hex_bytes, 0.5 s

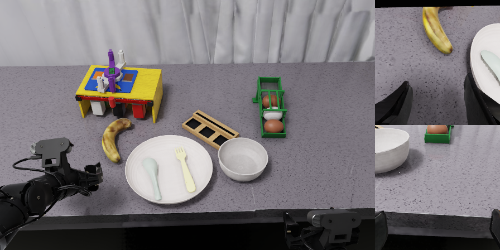R 274 686 428, -10 34 94, 100 3 9, 100. L -231 640 507, 21 63 75, 97 -24 -7, 58. Camera 726, 0 69 72, 100 0 0

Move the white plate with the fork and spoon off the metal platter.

80080080080080080000078A90B9C47736596CCA77
